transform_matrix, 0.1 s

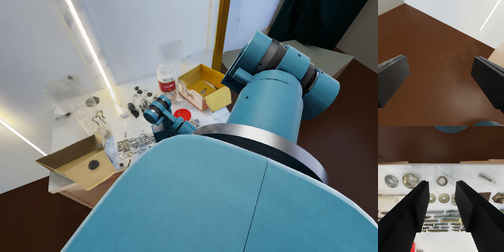R 320 -432 47, 0 0 -100, 69 73 0, 29. L 527 426 45, 74 2 -67, 0 -100 -3, 72. Base. Head -63 54. Camera 27 -56 841, 26 -52 -81, -89 -45 0
right matrix: -0.726 0.688 -0.003 0.320 0.688 0.726 0.002 -0.432 0.004 0.000 -1.000 0.047; gripper: 0.029
left matrix: 0.668 -0.002 0.744 0.527 -0.020 -1.000 0.016 0.426 0.744 -0.025 -0.668 0.045; gripper: 0.072
base: 0.000 0.000 0.000
head: -1.099 0.949

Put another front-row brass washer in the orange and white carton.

right matrix: -0.727 0.686 0.003 0.322 0.686 0.727 0.000 -0.432 -0.002 0.002 -1.000 0.034
left matrix: 0.667 -0.002 0.745 0.527 -0.020 -1.000 0.016 0.426 0.745 -0.025 -0.667 0.044
base: 0.000 0.000 -0.001
head: -1.098 0.948
